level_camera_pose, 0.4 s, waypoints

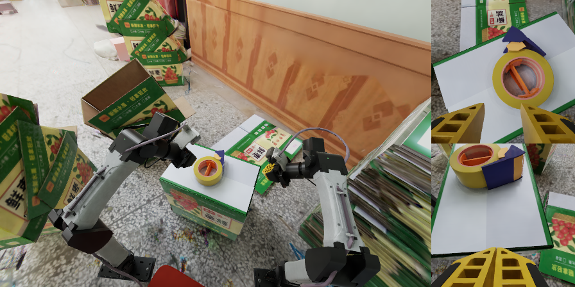R 202 567 359, -71 62 33, 44 2 90, 0. L -90 514 398, 49 76 43, 66 0 -75, 35. Camera 1053, 1 75 66, 100 -2 0
R551642340429562533544502590000 L478629349549576543566500425035

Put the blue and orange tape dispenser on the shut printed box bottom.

done
